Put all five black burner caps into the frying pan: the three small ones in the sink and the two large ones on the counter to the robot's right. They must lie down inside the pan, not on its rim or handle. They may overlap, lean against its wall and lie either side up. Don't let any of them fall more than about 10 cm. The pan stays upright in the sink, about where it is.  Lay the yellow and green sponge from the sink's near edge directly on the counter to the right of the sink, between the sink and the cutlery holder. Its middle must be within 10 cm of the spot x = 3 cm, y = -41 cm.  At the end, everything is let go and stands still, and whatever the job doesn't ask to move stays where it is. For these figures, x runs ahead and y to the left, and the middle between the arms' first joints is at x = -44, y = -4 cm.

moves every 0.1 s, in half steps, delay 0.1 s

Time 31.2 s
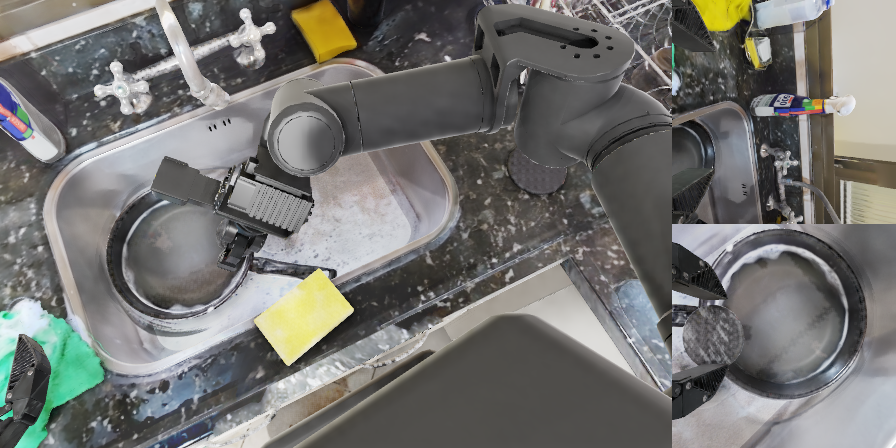C570 R456681308464593509525500597068e553598314 L405626266480529594598499521108e464637146

R449542482
R454552485
R458556482
R462554487
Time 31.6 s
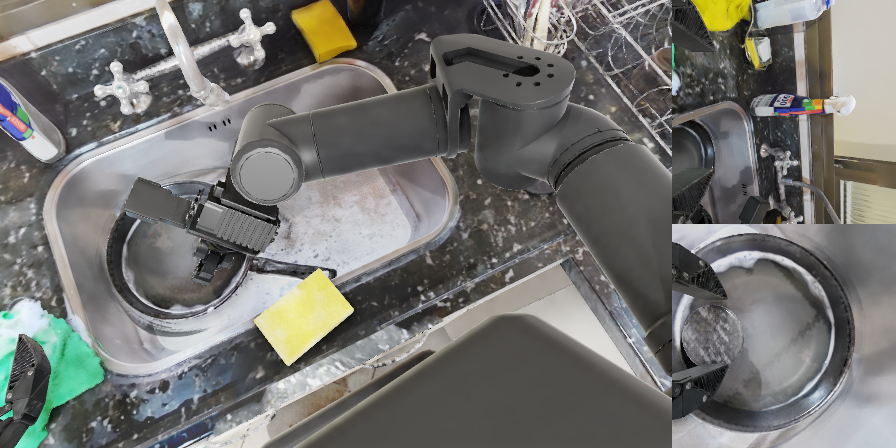C570 R445689305462592509525501597068e544602310 L405626266480529594598499521108e464637146

R473550492
R481544493e478528476
R485536495e483526479
R489526490
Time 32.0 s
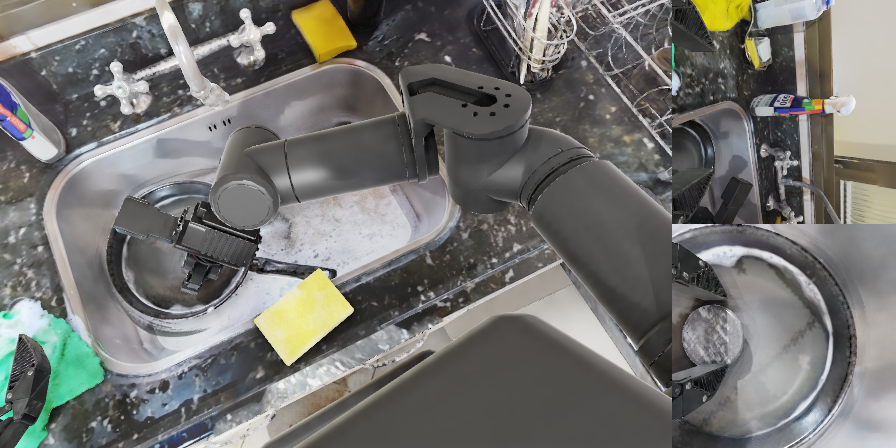C570 R440697304462592509525500597068e538606305 L405626266480529594598499521108e464637146

R495512496500500500514
R500504500502500501512
R505480503502500501510
R512462503
